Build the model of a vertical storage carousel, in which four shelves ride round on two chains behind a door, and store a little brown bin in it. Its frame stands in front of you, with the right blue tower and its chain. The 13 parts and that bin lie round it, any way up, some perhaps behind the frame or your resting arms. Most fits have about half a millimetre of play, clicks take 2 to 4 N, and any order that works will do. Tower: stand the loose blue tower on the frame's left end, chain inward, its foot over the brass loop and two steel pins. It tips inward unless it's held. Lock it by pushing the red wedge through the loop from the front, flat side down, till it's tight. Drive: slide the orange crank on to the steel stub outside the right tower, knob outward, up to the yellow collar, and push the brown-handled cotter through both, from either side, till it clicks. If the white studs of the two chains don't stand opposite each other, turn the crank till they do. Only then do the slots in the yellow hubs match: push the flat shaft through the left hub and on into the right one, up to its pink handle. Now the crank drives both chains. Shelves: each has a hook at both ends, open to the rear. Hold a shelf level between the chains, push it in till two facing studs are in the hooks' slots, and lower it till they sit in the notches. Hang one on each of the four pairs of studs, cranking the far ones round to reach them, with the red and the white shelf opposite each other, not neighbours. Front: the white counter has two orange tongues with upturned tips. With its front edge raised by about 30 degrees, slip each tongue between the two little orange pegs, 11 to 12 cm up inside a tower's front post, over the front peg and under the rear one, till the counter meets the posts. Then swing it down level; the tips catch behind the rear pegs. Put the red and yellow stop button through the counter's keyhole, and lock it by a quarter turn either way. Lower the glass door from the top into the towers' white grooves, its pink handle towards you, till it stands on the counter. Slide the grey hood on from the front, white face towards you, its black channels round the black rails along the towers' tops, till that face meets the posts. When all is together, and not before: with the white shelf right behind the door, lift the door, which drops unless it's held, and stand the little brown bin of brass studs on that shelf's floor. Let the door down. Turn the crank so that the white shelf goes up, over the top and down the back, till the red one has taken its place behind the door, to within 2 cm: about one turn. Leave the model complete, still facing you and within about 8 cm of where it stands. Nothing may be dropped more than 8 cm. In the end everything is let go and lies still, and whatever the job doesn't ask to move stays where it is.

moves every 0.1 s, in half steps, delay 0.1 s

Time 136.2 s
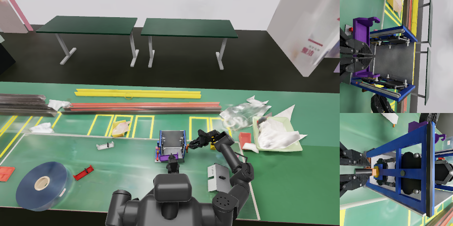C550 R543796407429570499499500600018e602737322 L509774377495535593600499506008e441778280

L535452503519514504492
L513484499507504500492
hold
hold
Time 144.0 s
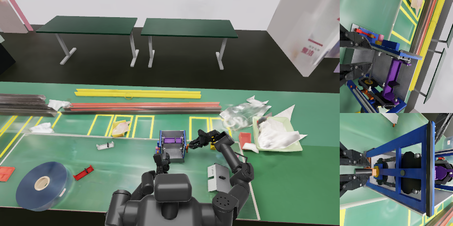C550 R543796407429570499499500600018e602737322 L491779380505553585595471513031e426776277

L427524485489486495500
L451518490493490495500e494496459
L449516493496490499500e498496457
L438522488494488498500
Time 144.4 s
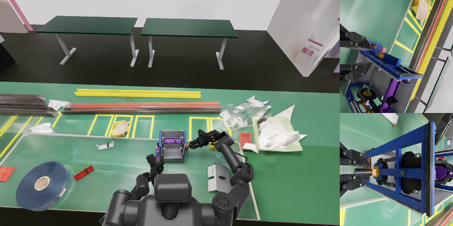C550 R543796407429570499499500600018e602737322 L479783378500557582593469521031e422774270

L426522490494486498500
L449518493494490501500
L449516493496490502500e496494470
L438518491496488502500e496490461
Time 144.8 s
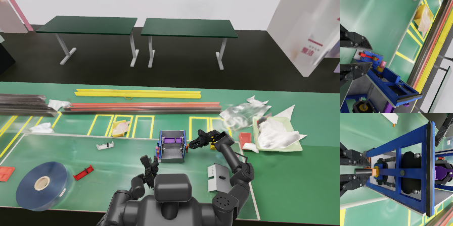C550 R543796407429570499499500600018e602737322 L467787377494560580591470529031e419772264

L426522487496486502500
L450516492496492502500
L449516493498492503500
L437516492497490505500e497490469
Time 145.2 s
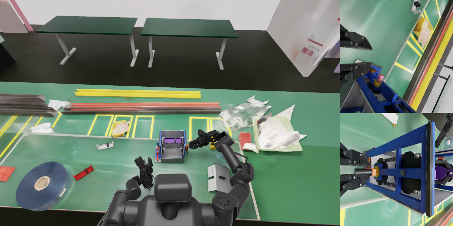C550 R543796407429570499499500600018e602737322 L456790375488561578589472536031e417770258

L425522489495486507500e498488464
L449514493498490503500
L449514493499492504500
L435518491498490506500
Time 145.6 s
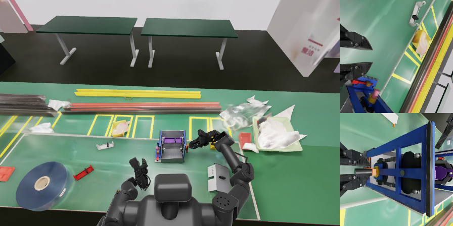C550 R543796407429570499499500600018e602737322 L444793373480562576587475543031e415768253

L423522488497488508500
L448516490497492505500e501492478
L448516490497492505500e503492478
L436518490498490506500
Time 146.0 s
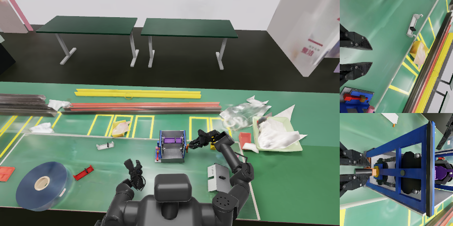C550 R543796407429570499499500600018e602737322 L433796371473563573585480548031e413765249

L423520488499488509500
L446516489498492506500
L446514489498492506500
L435516488498492506500
